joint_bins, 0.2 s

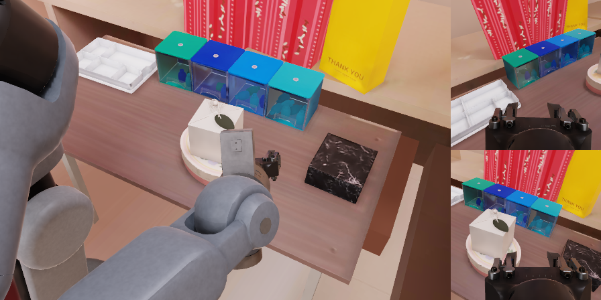R joints -116 64 67 131 19 -15 -36, 316 -308 221, 77 34 -53, 48 -86 15, 51. L joints 114 -77 -61 -137 -7 21 38, 308 258 212, 79 -32 -53, -44 -89 -12, 51. Camera -146 -555 782, 57 39 -73, 56 -83 0

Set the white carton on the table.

134 107 121 114 112 159 119 25 126 136 160 127 161 106 117 25
